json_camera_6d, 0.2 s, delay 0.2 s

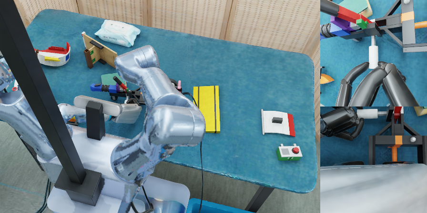R -29 -18 1246, -51 47 72, 11 -80 59, 30, tips -8 97 115, -25 120 141, -25 80 84, -39 82 69, -57 80 62. L -135 4 1256, -28 1 96, 92 30 27, 15, tips 23 95 109, 55 109 137, 46 80 85, 53 84 62, 67 80 48. Camera 1058, 1 -59 -80
{"right": {"position": [-0.029, -0.018, 1.246], "rotation": [-0.855, -0.379, -0.355, 0.108, -0.799, 0.592], "gripper": 0.030, "thumb": [-0.008, 0.097, 0.115], "index": [-0.025, 0.120, 0.141], "middle": [-0.025, 0.080, 0.084], "ring": [-0.039, 0.082, 0.069], "little": [-0.057, 0.080, 0.062]}, "left": {"position": [-0.135, 0.004, 1.256], "rotation": [0.286, -0.954, 0.091, 0.916, 0.300, 0.265], "gripper": 0.015, "thumb": [0.023, 0.095, 0.109], "index": [0.055, 0.109, 0.137], "middle": [0.046, 0.080, 0.085], "ring": [0.053, 0.084, 0.062], "little": [0.067, 0.080, 0.048]}}

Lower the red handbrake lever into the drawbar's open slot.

{"right": {"position": [-0.036, -0.012, 1.255], "rotation": [-0.853, -0.382, -0.356, 0.111, -0.798, 0.593], "gripper": 0.028, "thumb": [-0.008, 0.097, 0.115], "index": [-0.025, 0.121, 0.141], "middle": [-0.025, 0.080, 0.084], "ring": [-0.039, 0.082, 0.069], "little": [-0.057, 0.080, 0.062]}, "left": {"position": [-0.135, 0.005, 1.256], "rotation": [0.287, -0.954, 0.092, 0.916, 0.301, 0.264], "gripper": 0.000, "thumb": [0.024, 0.095, 0.109], "index": [0.054, 0.108, 0.136], "middle": [0.046, 0.080, 0.085], "ring": [0.053, 0.084, 0.062], "little": [0.067, 0.080, 0.048]}}
